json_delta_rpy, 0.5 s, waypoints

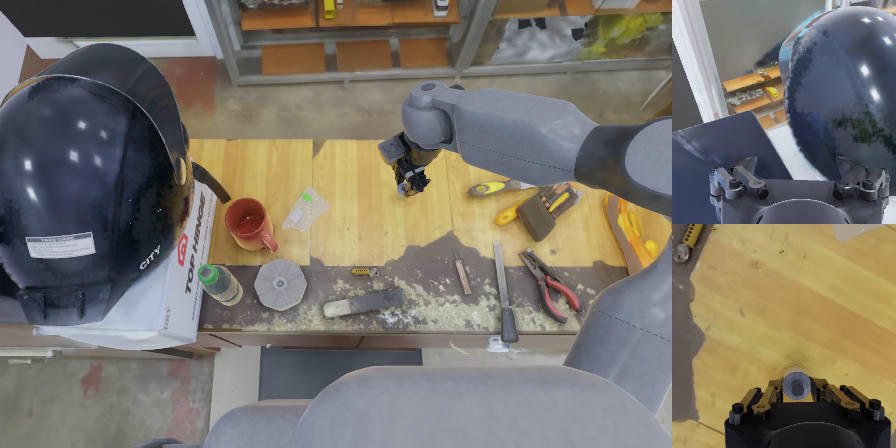R 514 -139 36, 1 -1 -100, 88 47 0, 31. L 301 570 370, 72 -40 -57, -48 -88 0, 89. Camera 112 17 926, 34 0 -94, -1 -100 0

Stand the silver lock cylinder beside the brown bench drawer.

{"right": {"position": {"x": 0.0, "y": 2.0, "z": 14.0}, "rotation": {"roll": 0.4, "pitch": -0.2, "yaw": 0.1}, "grip": 0.17}}
